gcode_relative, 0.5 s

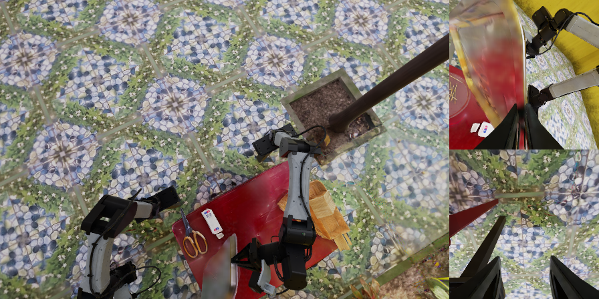R 190 -484 116, -1 1 -100, -4 -100 -1, 49. L 311 -88 323, -19 -91 -38, -73 -13 67, 8. Camera 141 -37 1116, -19 10 -98, 47 88 0

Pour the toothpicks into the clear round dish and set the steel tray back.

T1 G91 G1 X0.0 Y0.0 Z0.0 A0.0 B0.0 C0.0 S49.0
T2 G91 G1 X-0.3 Y0.2 Z0.7 A0.0 B0.0 C0.0 S0.0
